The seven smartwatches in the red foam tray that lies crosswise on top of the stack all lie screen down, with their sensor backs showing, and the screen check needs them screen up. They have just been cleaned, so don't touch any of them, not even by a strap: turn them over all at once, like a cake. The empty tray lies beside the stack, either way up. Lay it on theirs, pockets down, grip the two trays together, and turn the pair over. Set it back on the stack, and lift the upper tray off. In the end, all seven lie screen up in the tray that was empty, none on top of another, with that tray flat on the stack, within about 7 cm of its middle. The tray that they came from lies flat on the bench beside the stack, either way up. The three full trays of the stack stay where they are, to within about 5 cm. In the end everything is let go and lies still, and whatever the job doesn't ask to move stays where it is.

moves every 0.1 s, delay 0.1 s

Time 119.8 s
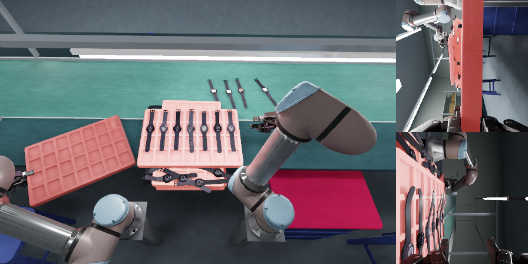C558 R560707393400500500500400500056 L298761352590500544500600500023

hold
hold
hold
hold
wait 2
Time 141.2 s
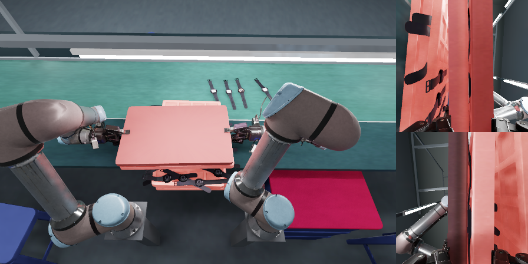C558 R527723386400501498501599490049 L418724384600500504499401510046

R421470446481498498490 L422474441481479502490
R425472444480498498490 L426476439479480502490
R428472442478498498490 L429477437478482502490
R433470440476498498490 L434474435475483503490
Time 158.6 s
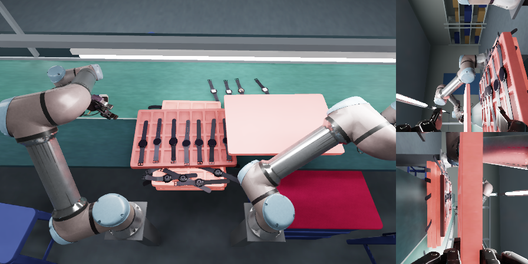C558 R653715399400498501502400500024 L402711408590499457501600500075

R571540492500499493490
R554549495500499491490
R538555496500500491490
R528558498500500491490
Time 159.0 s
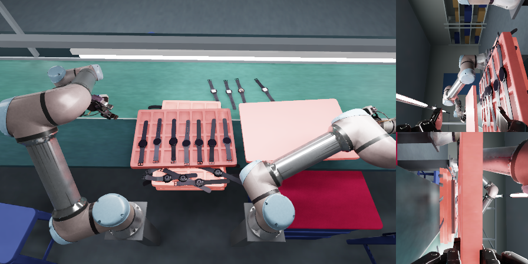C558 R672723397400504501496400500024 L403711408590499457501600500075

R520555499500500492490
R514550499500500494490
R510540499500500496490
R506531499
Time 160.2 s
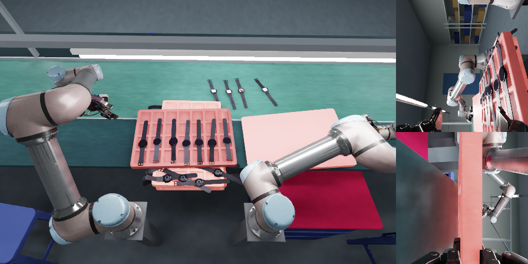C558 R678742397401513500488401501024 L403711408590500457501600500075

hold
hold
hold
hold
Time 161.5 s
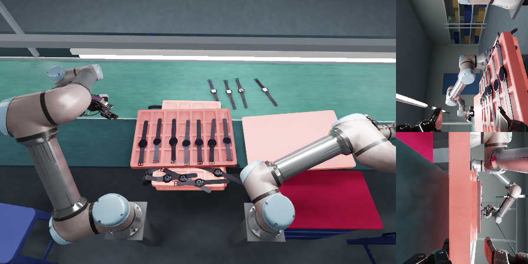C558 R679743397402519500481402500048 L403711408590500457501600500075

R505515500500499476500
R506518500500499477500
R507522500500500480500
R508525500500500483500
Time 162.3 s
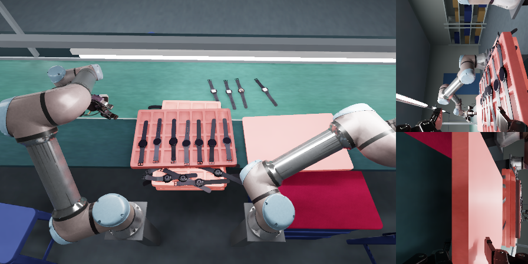C558 R682752396413550500450413500048 L403711408590500457501600500075

R524505500500500496500
R527498500
R527483497
R526468495
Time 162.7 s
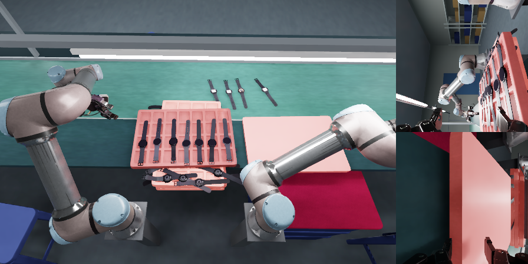C558 R687754396416554500446416500048 L403711408590500457501600500075

R523457494
R521451493
R516458494
R512468495
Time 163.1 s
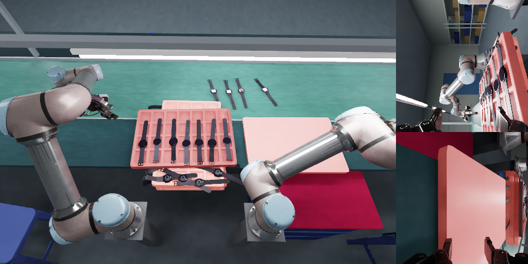C558 R693744395416554500446416500048 L403711408590500457501600500075

R507480496
R504489498
R502495498
R501499499
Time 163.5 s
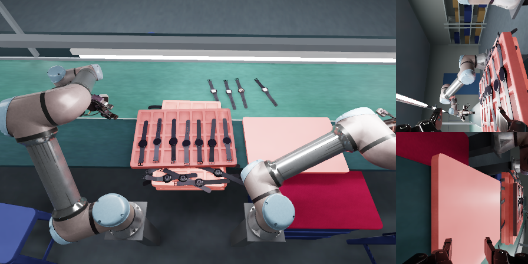C558 R695738394416554500446416500048 L403711408590500457501600500075

hold
hold
hold
hold
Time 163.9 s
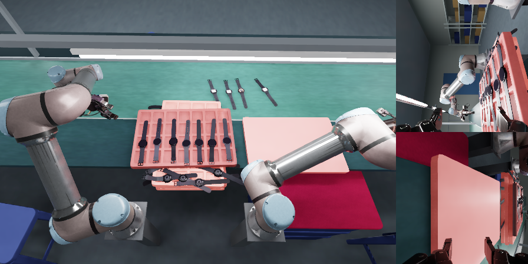C558 R696737394416554500446416500048 L403711408590500457501600500075

hold
hold
hold
hold
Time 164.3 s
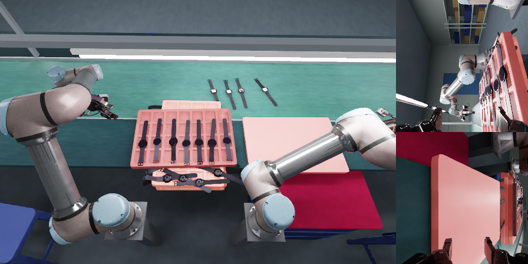C558 R696738394416554500446416500048 L403711408590500457501600500075

hold
hold
hold
hold
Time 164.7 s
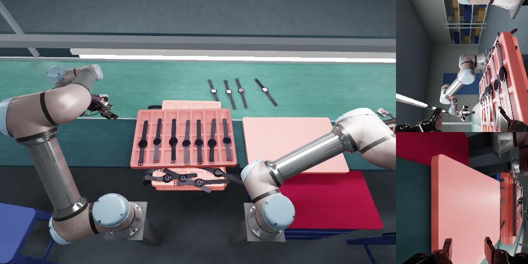C558 R696738394416554500446416500048 L403711408590500457501600500075

done
